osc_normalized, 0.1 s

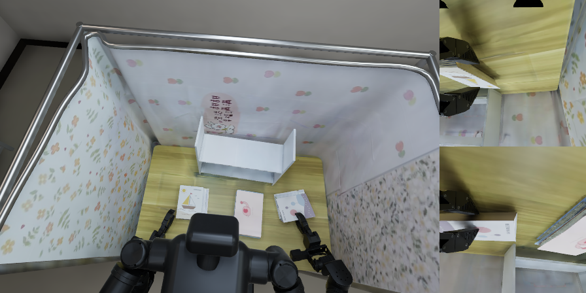R 226 -437 31, 80 22 -55, 54 14 83, 28. L 179 215 57, 88 -25 -41, 39 -11 91, 46. Camera 33 -16 1280, 41 2 -91, 9 -100 2

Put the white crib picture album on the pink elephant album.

[-0.008, 0.012, 0.055, 0.014, 0.010, 0.011, 1.00, 0.016, -0.034, -0.017, -0.001, 0.001, -0.049, 0.16]
